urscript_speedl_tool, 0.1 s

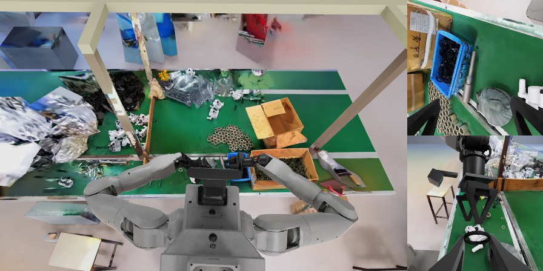R 156 1171 507, -97 22 -1, -1 1 100, 27. L 37 1251 498, 70 72 -1, -68 65 -33, 79. Camera 1422, 2 86 51, 100 -2 0

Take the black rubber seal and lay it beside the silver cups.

speedl(in_tool([0.000, 0.000, 0.000, 0.00, 0.00, 0.00]), a=5) # right
rq_move(199) # right
speedl(in_tool([0.011, -0.080, -0.008, 0.65, 0.05, 0.25]), a=5) # left
rq_move(28) # left
